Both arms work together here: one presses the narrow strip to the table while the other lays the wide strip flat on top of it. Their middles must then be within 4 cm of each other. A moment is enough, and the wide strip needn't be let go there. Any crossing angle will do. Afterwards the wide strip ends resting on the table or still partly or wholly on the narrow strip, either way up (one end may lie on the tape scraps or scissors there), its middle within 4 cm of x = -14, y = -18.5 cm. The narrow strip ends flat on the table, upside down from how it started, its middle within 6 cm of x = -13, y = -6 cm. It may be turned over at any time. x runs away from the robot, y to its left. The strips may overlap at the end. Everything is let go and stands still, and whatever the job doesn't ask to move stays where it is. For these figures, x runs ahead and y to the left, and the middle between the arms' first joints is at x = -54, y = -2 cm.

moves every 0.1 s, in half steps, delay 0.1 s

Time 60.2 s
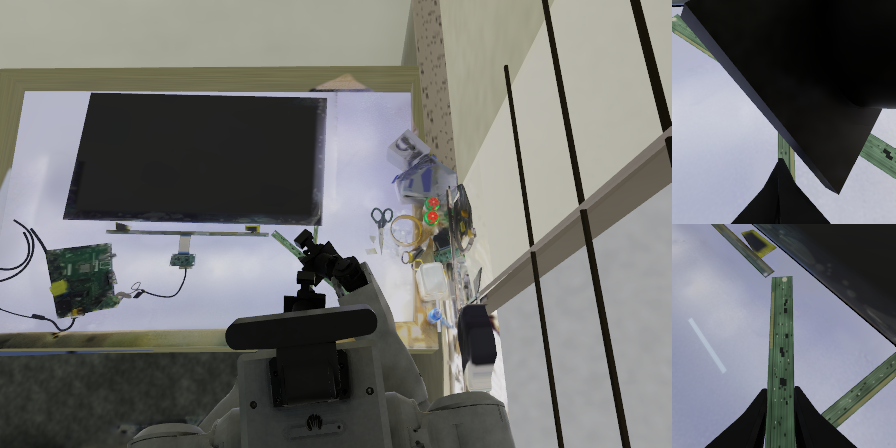C569 R470847356442569542566510575019e539813231 L475847335507569572600501490000e409807207

R502506498 L502506496
R502506498 L502506496
R500506498 L502506496
R500504498 L500506496
R502504498 L500506496
R502504498 L502506496
R500504498 L502504496
L502506496
L502506496
L500506496
L500506496
L502506496
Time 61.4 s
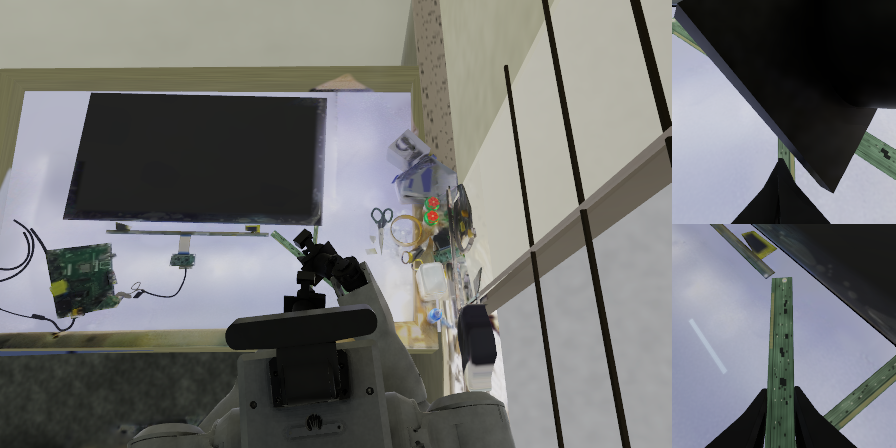C569 R469847356441569542566511575019e538813231 L475847335507569572600501490000e409807207

L502506496
R504486498 L502506496
R508470499 L500506496
R538466501502508498500 L502506496
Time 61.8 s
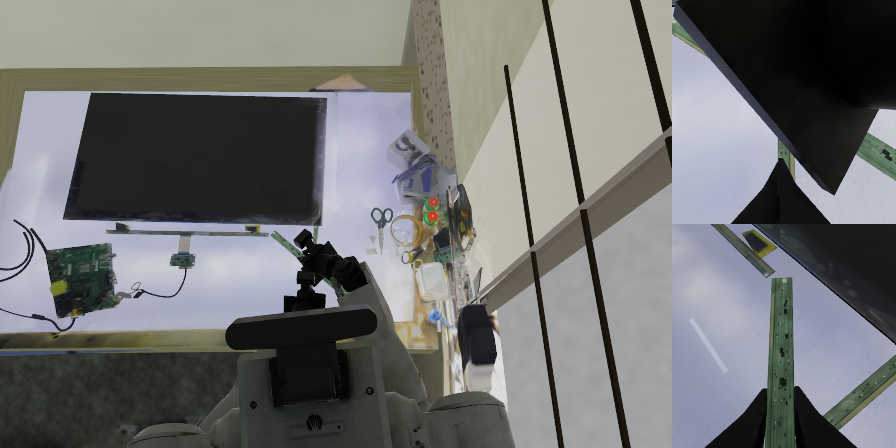C569 R470847356442570541566512574019e539813231 L475847335507569572600501490000e409807207

R562464506504516500500 L502506496
R556470503504516500500 L502506496
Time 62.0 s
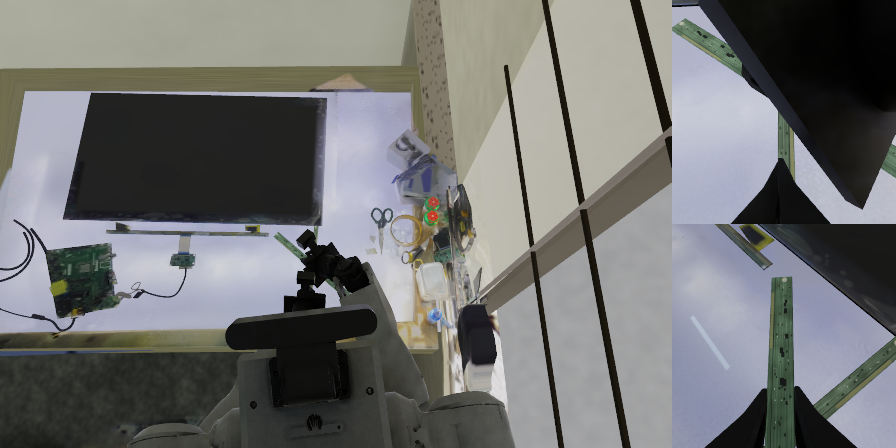C569 R474846355444571541568512572019e540813230 L475847335507569572600501490000e409807207

R524474503504508502500e490496481 L500506496e491500507
R524476503506508503500 L500494496
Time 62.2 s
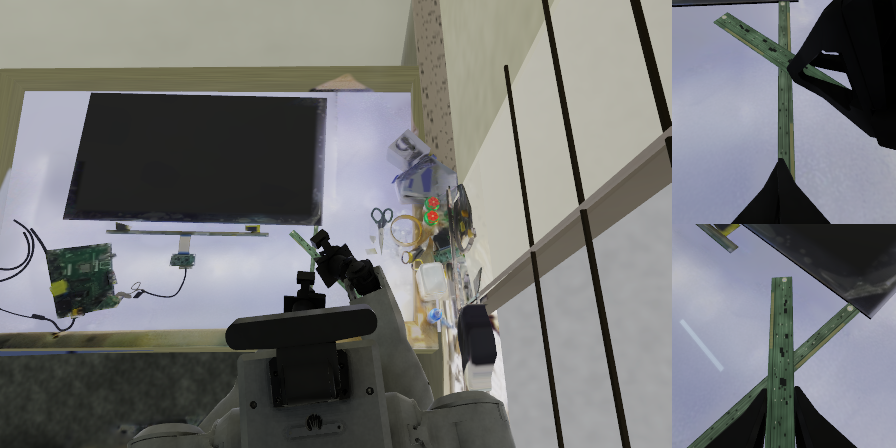C569 R481846354448573544573511568019e540812226 L475847335506569572600501491000e408807208

R552476506506516503500 L502482496
R569476508506520503500 L500474498
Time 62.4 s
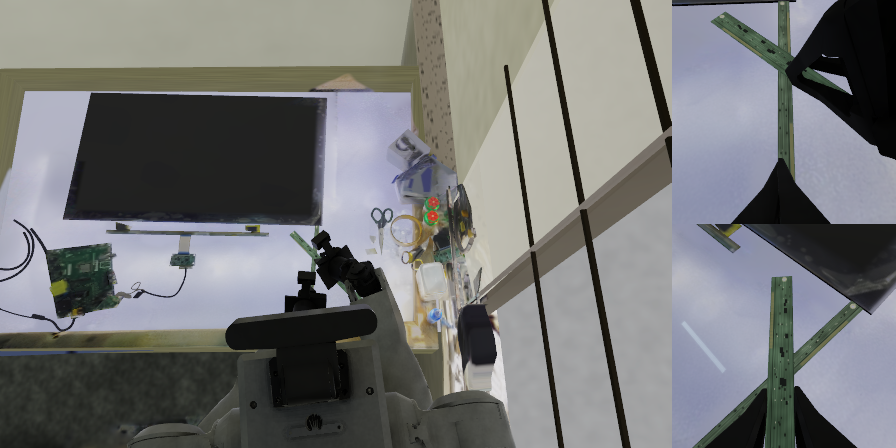C569 R485845355449572547576511564019e539811224 L476847334507570571599500490000e408807208

R570482503504520502500 L482466502
R564480504506520503500 L465462506e490492485
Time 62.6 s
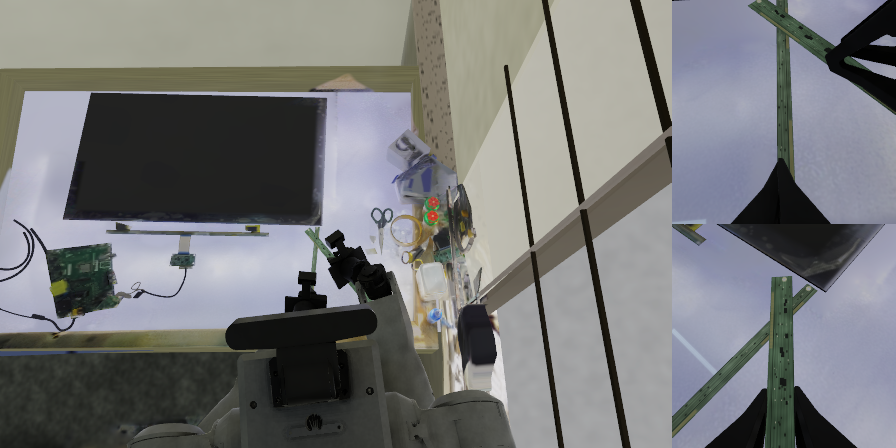C569 R493846354454573551580511559019e538811220 L476846333508571570599500489000e408807207

R560478505506520503500 L455462507e484490484
R558480505506518503500 L455464503
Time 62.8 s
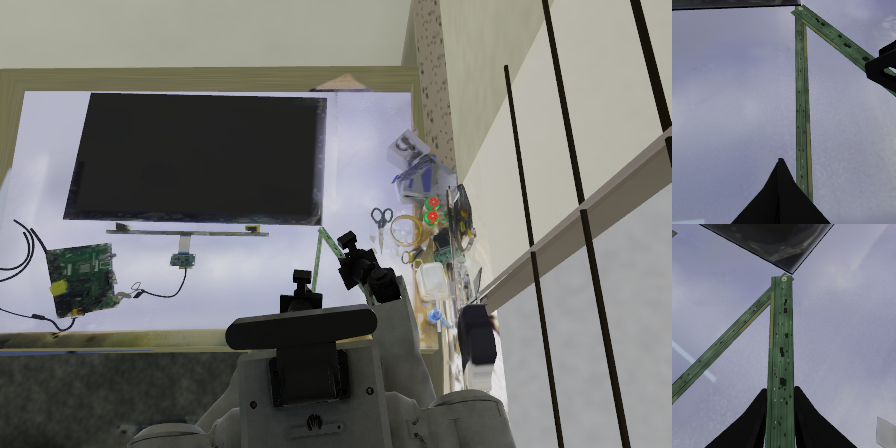C569 R500846354458573554585510552019e537810218 L470843335507571570600500490000e406806206

R554482507506516503500 L462464499
R545482508506514503500 L463466504
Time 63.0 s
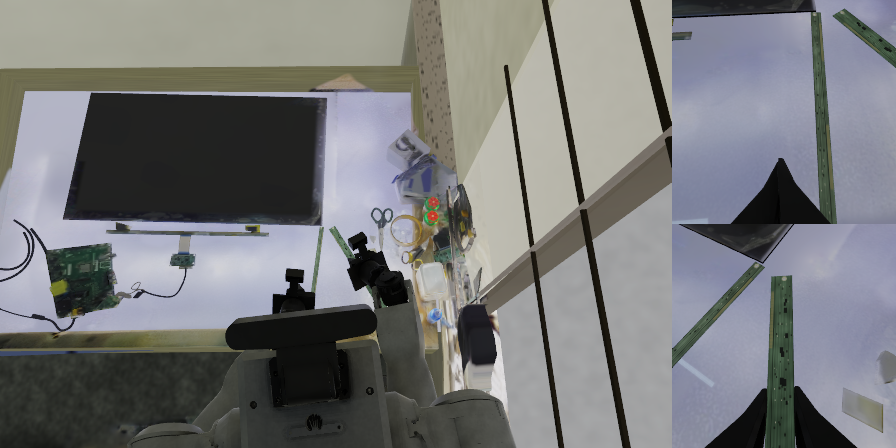C569 R506846354461573556588510547019e536809215 L467840334507571570599500490000e404805205

R525480507506508503500 L475476505
R505484509506502503500e514500498 L480476502
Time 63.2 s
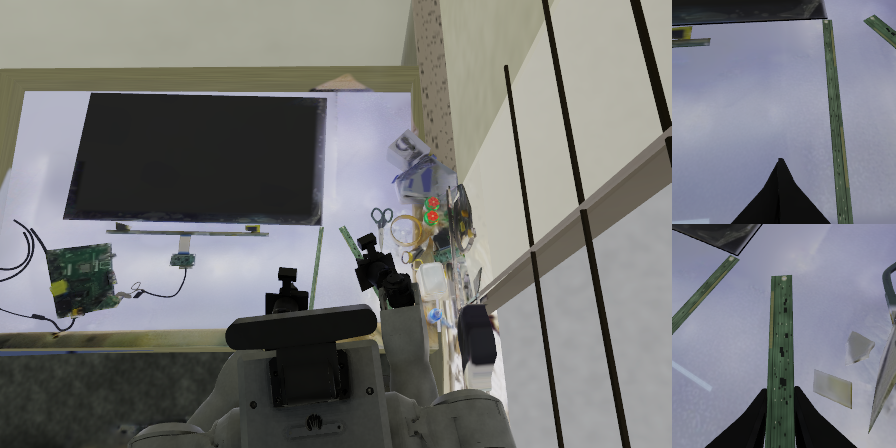C569 R510847354463573558589511544019e536809214 L463839335506571571599501490000e402804205

R501488510506500503500e520502500 L480474502
R501488508506500501500 L477474503
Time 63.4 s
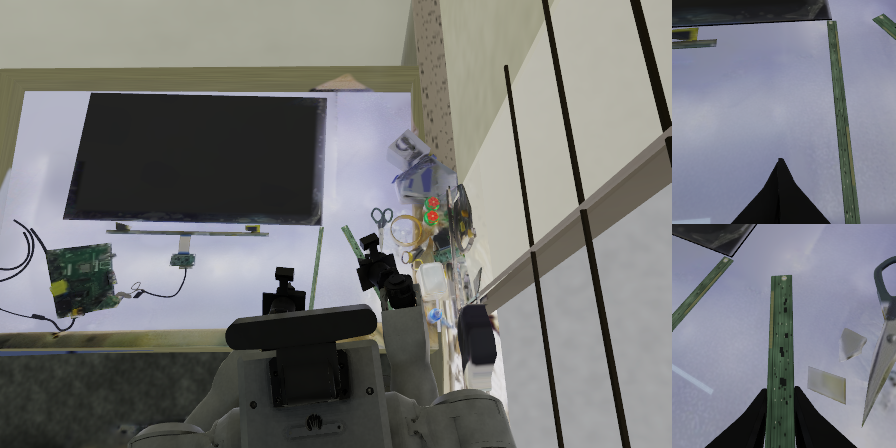C569 R509846354462572558589512544019e536809214 L463837334507571570599500490000e401804204

R505484511508500501500 L477476505
R501486510506500501500 L484480502
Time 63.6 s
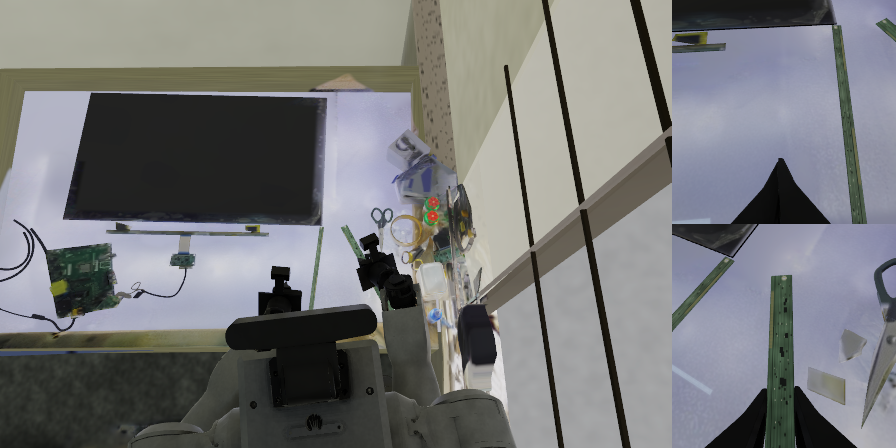C569 R510847354463572559589510544019e537809214 L460836335507571570599501490000e399803204

R499488510 L488480501e477492507
R499484510506500503500 L490482503e477494509
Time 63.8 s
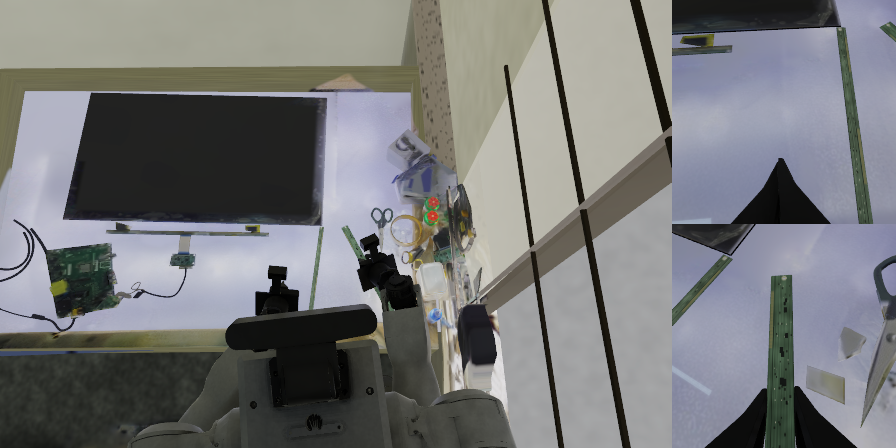C569 R510847354463572559589510544019e537809214 L459836334507571570599500490000e398803204

R499490510506500503500e518502502 L489482507
R499496510e520502504 L495484507
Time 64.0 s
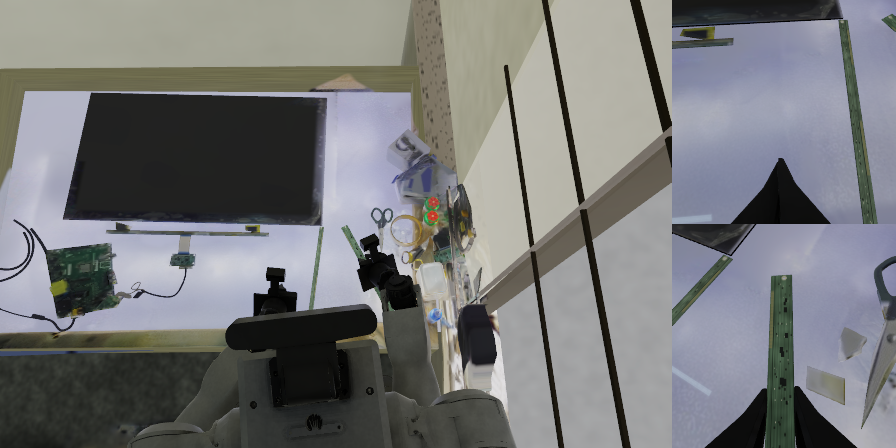C569 R510847354462571559590512543019e538809214 L458837333507572569599501489000e396802204

R501494508 L499482508
R501490508 L499482508
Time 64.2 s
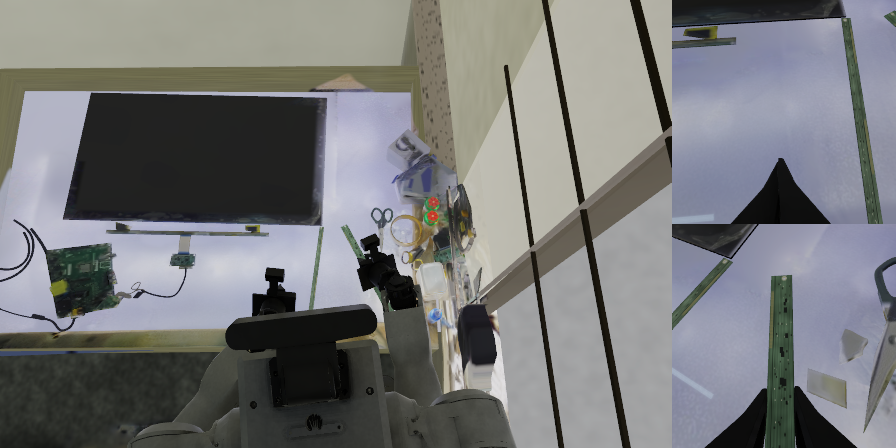C569 R510847355462570560589511544019e539809214 L458836333507572569599501489000e395802204

R501490506 L499488506
R499490506 L500494502
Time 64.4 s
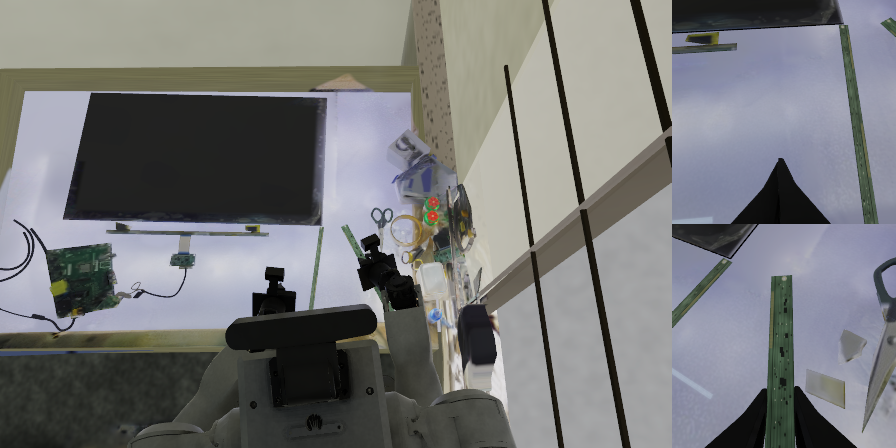C569 R510847355462570560589511544019e540809214 L458835333507571570599501489000e395802204

R499492506
R499492506
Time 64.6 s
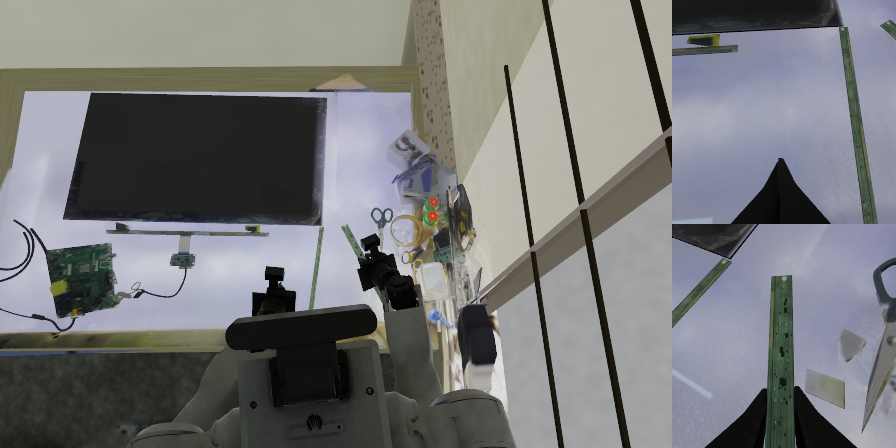C569 R510847355462570560589511544019e540809214 L458835334507571570599501489000e395802204

R498492504
R500494502
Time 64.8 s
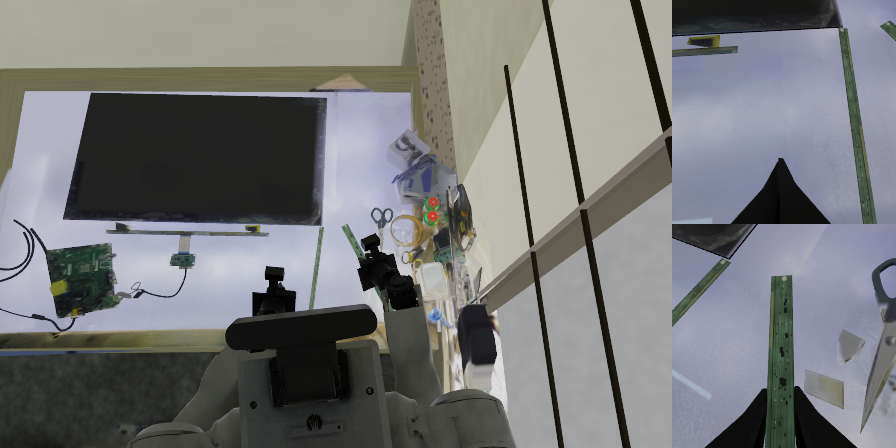C569 R510847355462570560589511544019e540809214 L458834334507571570599501489000e395802204

R500494502
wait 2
R500500500500500500514 L494494501500500500540
R500500500500500500512 L486488502500500500540
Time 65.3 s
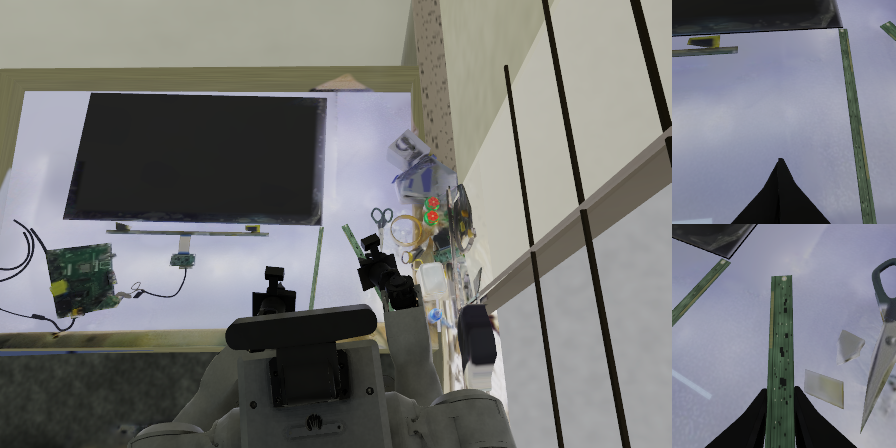C569 R510847355462570560589511544020e540809214 L458834334507571571599501489004e395802204

R500490500500500500508 L482484502500500500537
R500480500 L484484500498502500517
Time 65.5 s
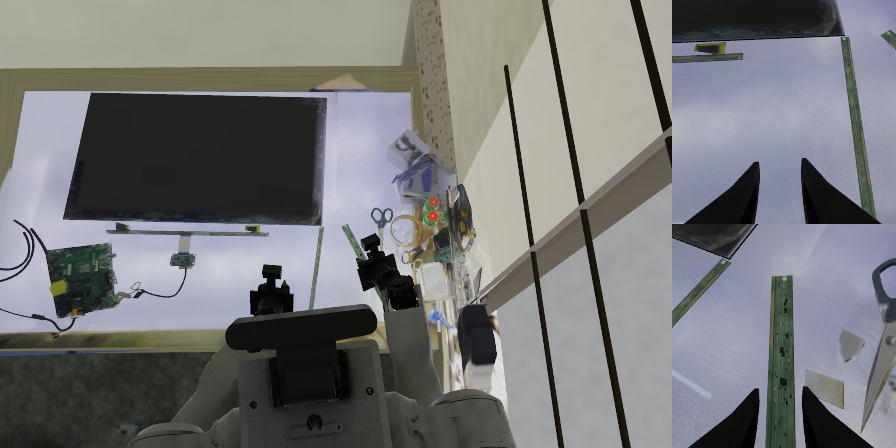C569 R510847355462570560589511544030e540809214 L456832335507570571600500490034e395802205

R502472496 L488490499498502502505
R503466494 L492494499
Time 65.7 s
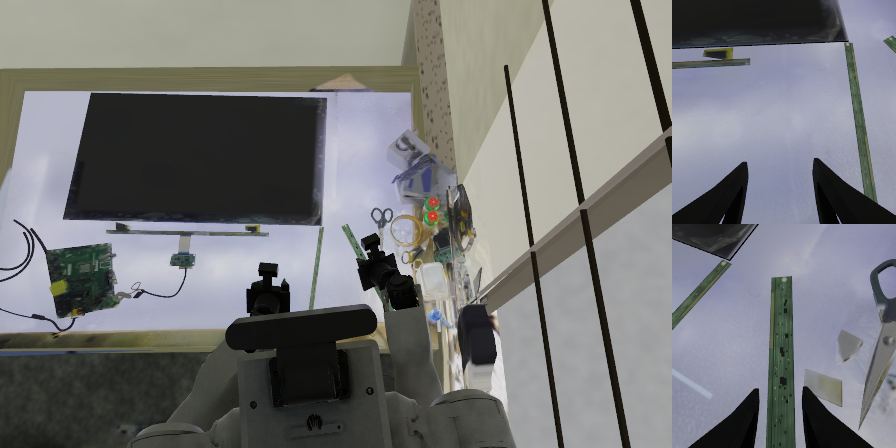C569 R510846355462571560590511543030e540809214 L454830335507570571600500490044e394801205

R503470492 L494498497e481494508
R503478492e517498496 L496500498e479494509
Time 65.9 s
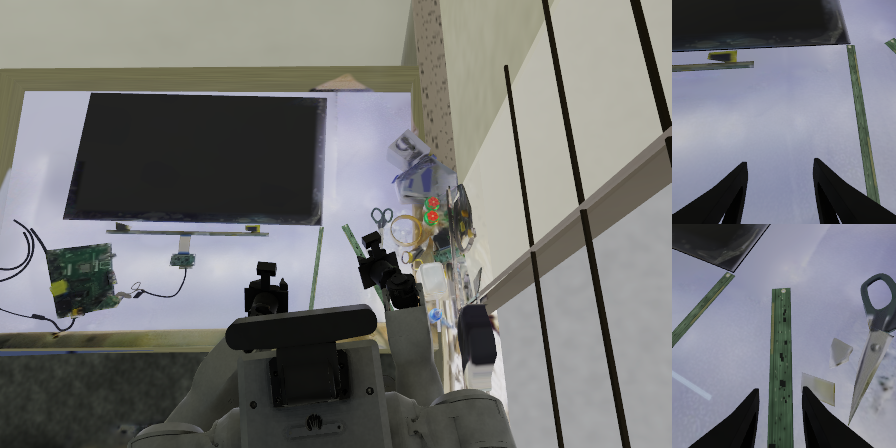C569 R511841355462570561590511543030e541809214 L454830335507570571600500490044e393801205

R503484492e517498496 L496500500
R505486493 L496496503
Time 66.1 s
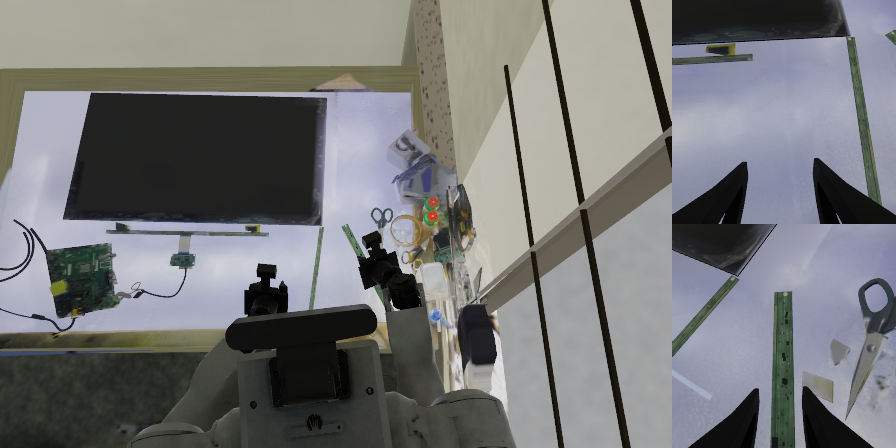C569 R511840354462570560589511544030e542809214 L453830334507571570599501489044e391800205

R505486495 L498496502
R503486494 L498496500
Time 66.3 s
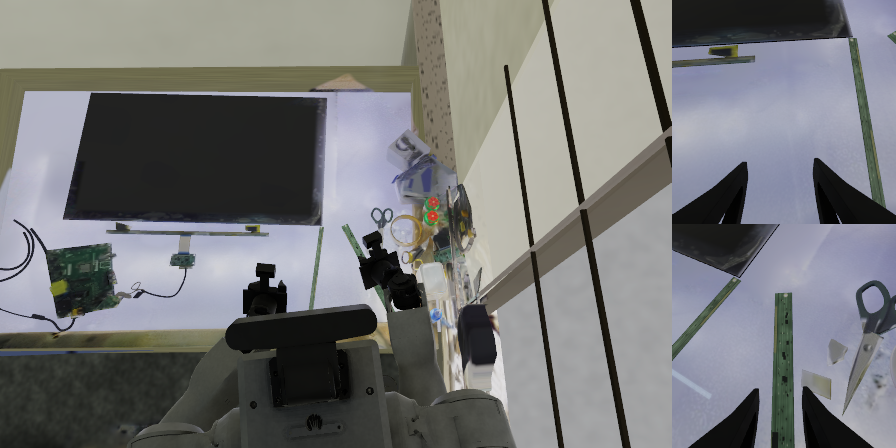C569 R511839354462570560589510544030e542809213 L453830334507571570599501489044e391800205

R503486494 L496498500
R502490496
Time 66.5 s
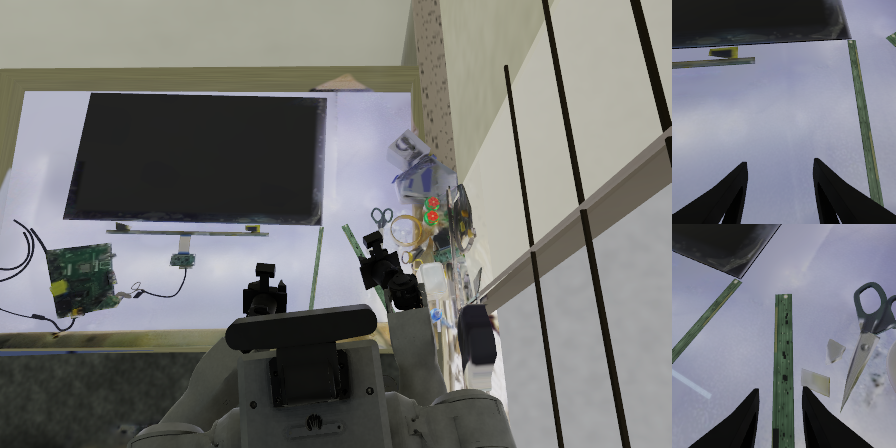C569 R512837353463570560589510543030e543809213 L453829335507570571599501490044e391800205

R500496498 Le491498507
Le491498507
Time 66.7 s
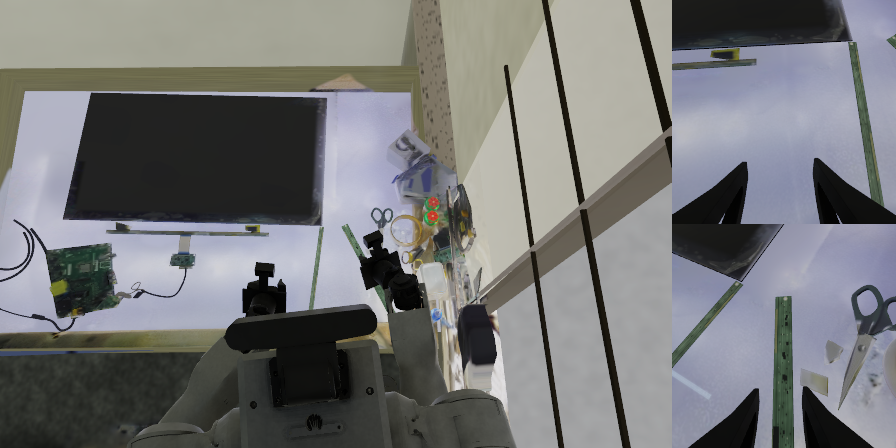C569 R512836353463570561589510543030e543809213 L453829335507570571599501490044e390800206

hold
hold
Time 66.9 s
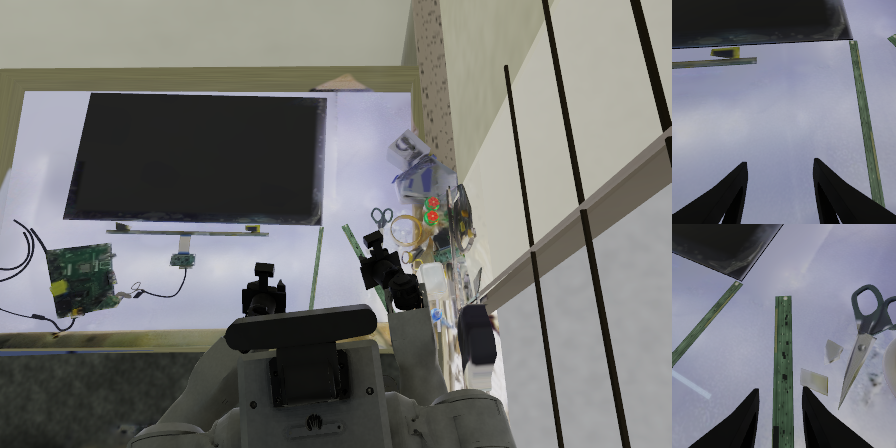C569 R512836353463570560589510543030e543809213 L452829335507571571599501490044e390800206

hold
hold
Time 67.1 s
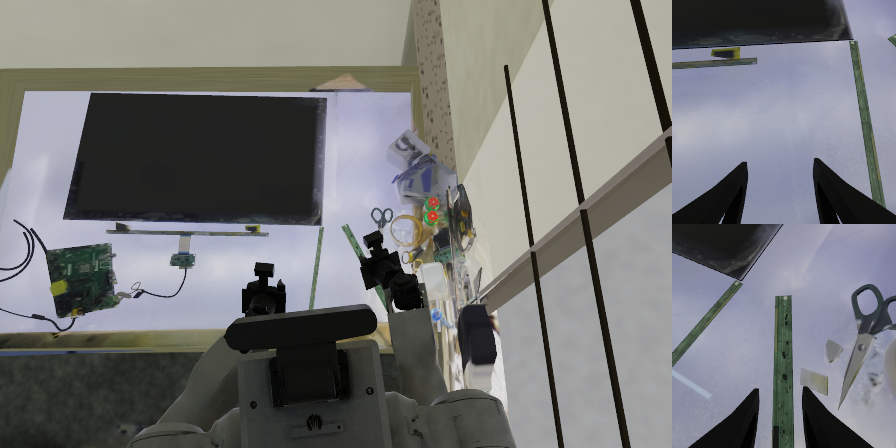C569 R512837353463570560590510543030e543809213 L452829335507571571599501490044e390800206

hold
hold
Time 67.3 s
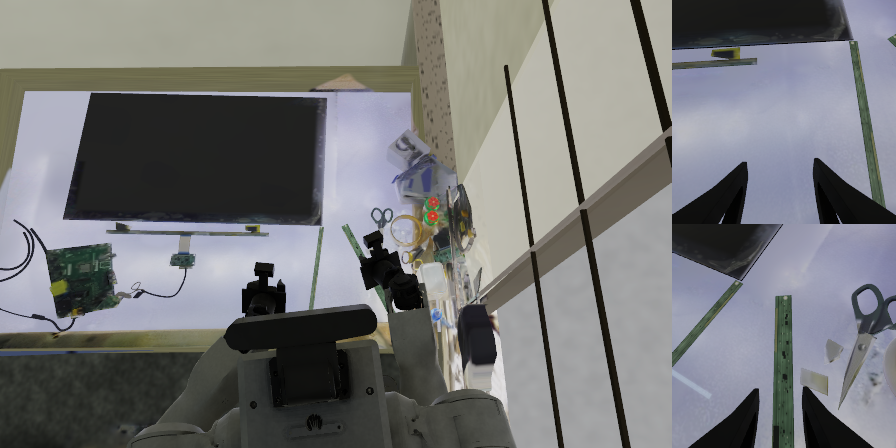C569 R512836353463570560590510543030e543809213 L453829335507571571599501490044e390800206

hold
hold
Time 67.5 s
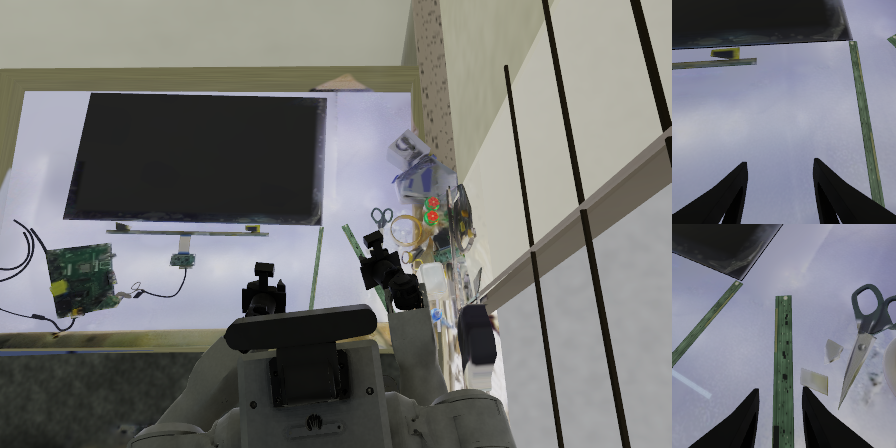C569 R512836353463570560590510543030e543809213 L453829335507571571599501490044e389800206

hold
hold
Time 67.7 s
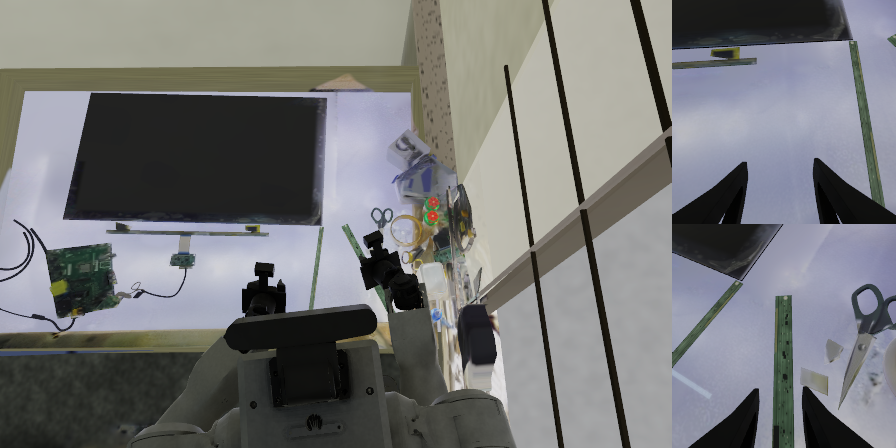C569 R512836353463570560590510543030e543809213 L453829335507571570599501490044e389800206

hold
hold
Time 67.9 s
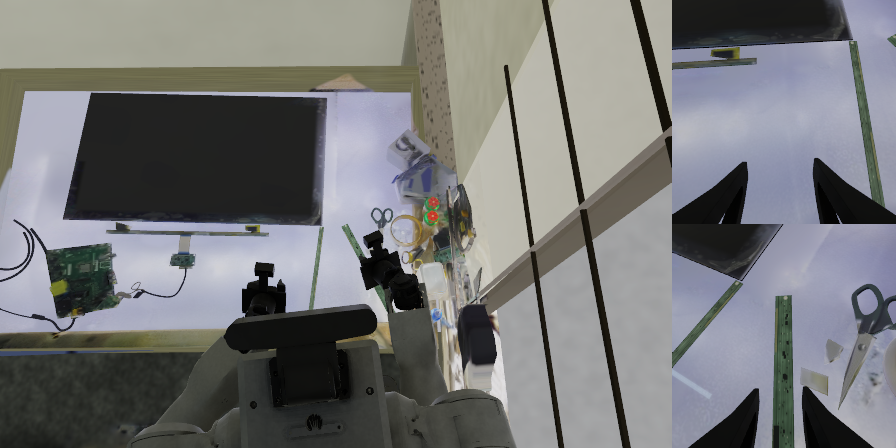C569 R512836353463570560590510543030e543809213 L453829335507571570599501490044e389800206

hold
hold
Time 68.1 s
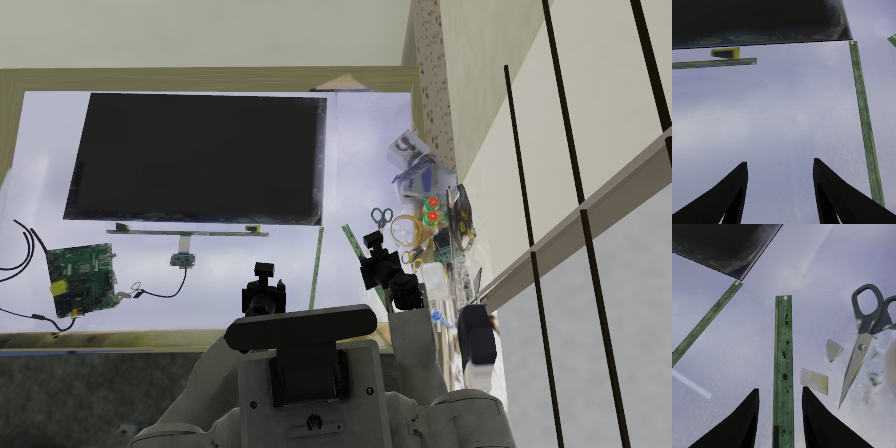C569 R512836353463570560590510543030e543809213 L453829335507571570599501490044e389800206

done
